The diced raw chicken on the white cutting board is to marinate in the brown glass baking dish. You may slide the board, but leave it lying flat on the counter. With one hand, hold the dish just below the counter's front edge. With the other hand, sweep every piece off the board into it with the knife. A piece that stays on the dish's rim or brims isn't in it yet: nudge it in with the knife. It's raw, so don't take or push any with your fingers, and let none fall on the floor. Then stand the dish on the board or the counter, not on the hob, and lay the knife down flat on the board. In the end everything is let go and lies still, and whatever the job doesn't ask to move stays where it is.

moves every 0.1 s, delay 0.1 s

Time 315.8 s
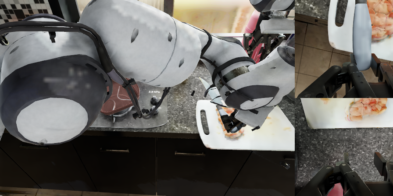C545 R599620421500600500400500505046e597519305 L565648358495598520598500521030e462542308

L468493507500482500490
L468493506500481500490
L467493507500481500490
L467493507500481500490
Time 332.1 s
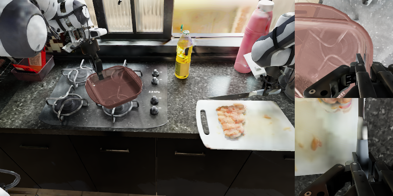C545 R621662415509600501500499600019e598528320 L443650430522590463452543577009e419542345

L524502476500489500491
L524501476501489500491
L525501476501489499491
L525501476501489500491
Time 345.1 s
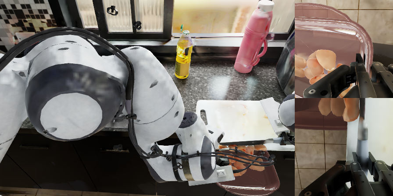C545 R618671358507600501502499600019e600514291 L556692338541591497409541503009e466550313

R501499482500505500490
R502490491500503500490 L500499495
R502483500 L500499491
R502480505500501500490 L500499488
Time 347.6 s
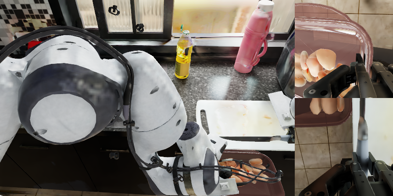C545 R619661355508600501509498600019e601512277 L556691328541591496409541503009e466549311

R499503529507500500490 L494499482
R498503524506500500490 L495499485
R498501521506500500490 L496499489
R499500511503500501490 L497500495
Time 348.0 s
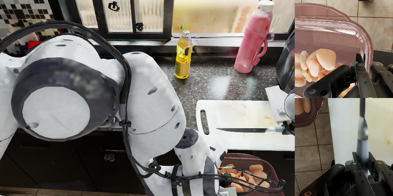C545 R619662365508599510509489599019e601512284 L554691321541591496409541503009e466548311

R499501509502501501490 L499500497
R499500510503500500490 L500500497
R499501511503500500490 L500500497
R499502508502500500490 L499500497
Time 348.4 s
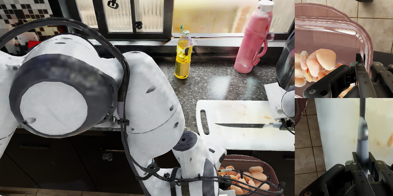C545 R619662370507599514510485598019e600513287 L553691320541591496409541503009e465548312

R499500508502500500490 L499500498
R499499508503500500490 L499500498
R499501507 L500500497
R499501506502500500490 L500501498
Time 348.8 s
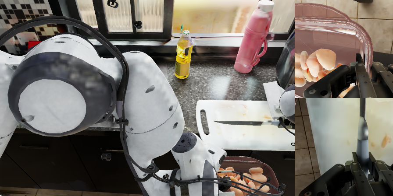C545 R619662373507598517510482598019e600513289 L553691319541591496409541503009e465548312

R499500504
hold
hold
hold
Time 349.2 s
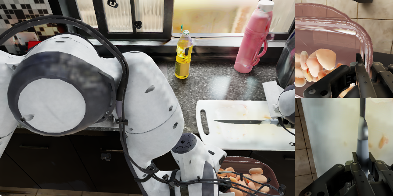C545 R619662374507598519509481598019e600514290 L552691318541591496409541503009e465548312

hold
hold
hold
hold
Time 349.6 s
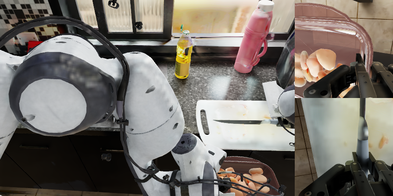C545 R618662374507598519509481598019e600514290 L553691318541591497409541503009e465548312

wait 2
R499501512503500500490 L498491500
R499502524506501500490 L495482500
R499504534508501500490 L492474500
R499506536509500500490 L491474500
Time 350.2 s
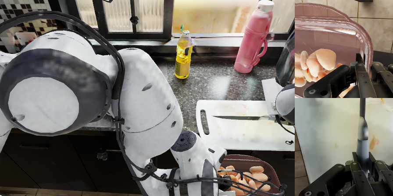C545 R618662380508597525510475596019e600515294 L552687319541591497409541504009e463545310

R500504536509500501490 L491477500
R500504534509500501490 L492478501
R500504536509500500490 L492476500
R498504536510501500490 L492475500
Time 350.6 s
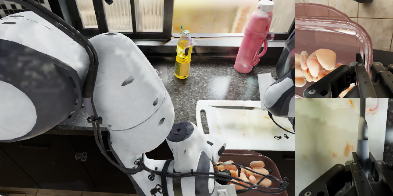C545 R618663394507593537510462592019e601519305 L549677319541591497409541504009e458536304

R498507534509501501490 L491476501
R499507533508500501490 L492476502
R501512523505500500490 L493477506
R499516514503500500490 L493478510
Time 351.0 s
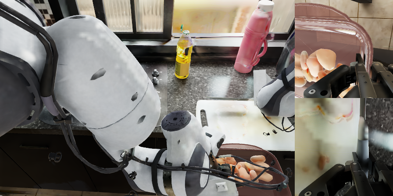C545 R618665407507587548511451587019e603525315 L547668319541591497409541504009e452529298

R499519505 L495484519500499501491
R501518503 L497490526
R501511502 L500496530
R500504501 L502499530
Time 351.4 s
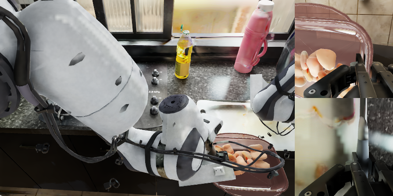C545 R618672410507587549511450586019e604530321 L545662327540591497409541503009e448526297

R499499499498500500525 L503501531
R499498497494500500525 L503501531499499500491
R500497496492501501525 L502500530
R500497497492501501516 L502500530
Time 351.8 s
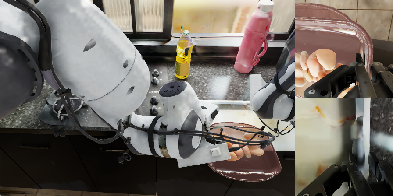C545 R618671409507589545511454588033e603529320 L546663340540591497409540503009e449528302

R501501495493500500507 L502501530
R500502495492500500500 L503501530
R499489496495500500500 L503500530
R500476498 L503499530
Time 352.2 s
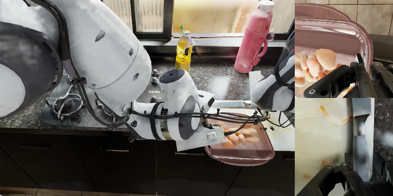C545 R618670407507593537512463592044e601526317 L547663352540591497409541502009e450530307

R503467494 L502500526
R506468491 L501500523
R508469492 L501500519
R512471491 L502500520
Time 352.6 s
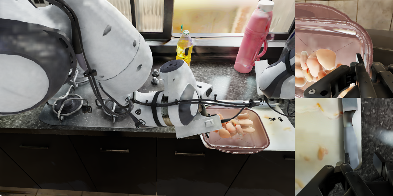C545 R619657406507593536512463592044e599520306 L547664362540591497409541502009e451533311

R516472491 L502500522
R518475491 L501500521
R514480493 L501502521
R509485494 L502503520
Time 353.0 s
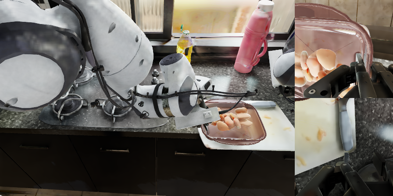C545 R626645403507593536512463592044e600515295 L548664371540591497409541502009e452535314

R505492496 L502503514
R502498497 L501505509
R499502500 L500507505500499500491
R500502501 L500510504
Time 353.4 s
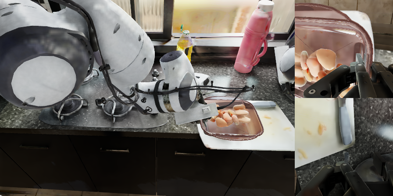C545 R628642401507593536512464592044e600514291 L548666376540591497409540502009e453538317

R500502501 L501510503
R500503500 L502507500
R500502501 L501502501
L500503502
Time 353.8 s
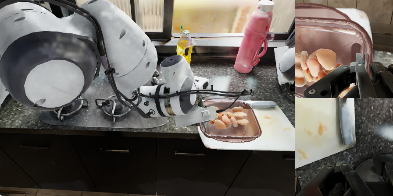C545 R628642401507593536512464592044e600514291 L548670376540592498408540502009e455540318

L500504501
L501507500
L501505500
hold
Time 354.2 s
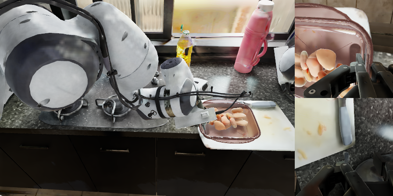C545 R628642402507593536512464592044e600514291 L549672377540592498408540502009e456541319

hold
hold
hold
L498501500499500500517
L498502500499500500517
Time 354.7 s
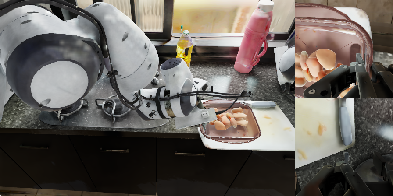C545 R628642402507593536512464592044e600514291 L549672377541591498409541502010e456542319

L497502500500500500516
L495504497500500501508
L490494498
L487483498
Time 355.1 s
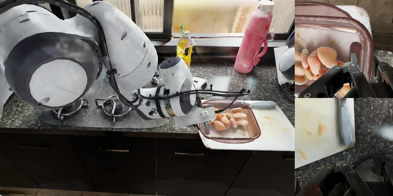C545 R628642402507593536512464592044e600514291 L548671377541591498409541502026e454540319

L479467498
L474462498
L471460498
L472463498
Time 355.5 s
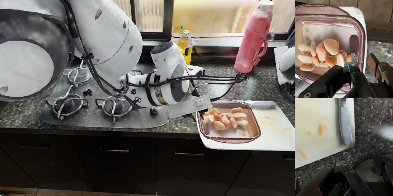C545 R628642402507593536512464592044e600514291 L542656378542591498409542502026e447531315

L478475498
L483484498
L491498498
L495504498
